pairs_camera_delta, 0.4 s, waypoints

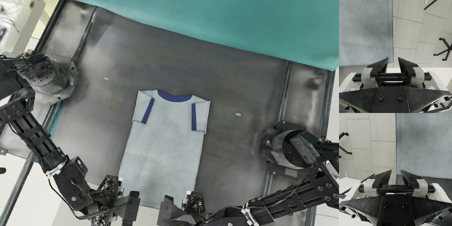R 42 338 683, -30 32 90, 20 -90 39, 31. L -169 298 690, 21 42 88, -19 90 -38, 31. Camera 804, 1 -23 -97

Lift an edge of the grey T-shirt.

R: position x=-2 y=+15 z=+33 rotation rx=-0.1 ry=-0.1 rz=+0.8 grip=+1 | L: position x=-4 y=+10 z=+32 rotation rx=-0.1 ry=-0.2 rz=-0.9 grip=+1
